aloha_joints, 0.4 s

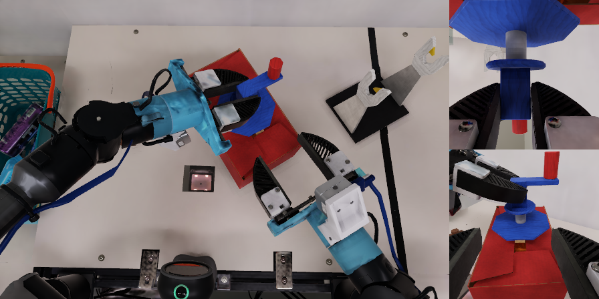R joints 47 43 -13 52 -22 -46, 244 -119 213, 85 51 -17, 51 -86 0, 70. L joints -34 91 -64 -81 25 -87, 344 -60 225, 45 -79 -41, 87 49 2, 26. Camera 110 -32 700, 27 1 -96, 1 -100 -1
[-0.595, 1.587, -1.109, -1.408, 0.439, -1.522, 0.28, 0.827, 0.746, -0.232, 0.901, -0.389, -0.800, 0.75]

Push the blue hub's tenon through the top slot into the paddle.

[-0.591, 1.626, -1.076, -1.432, 0.433, -1.462, 0.00, 0.827, 0.746, -0.232, 0.901, -0.389, -0.800, 0.75]
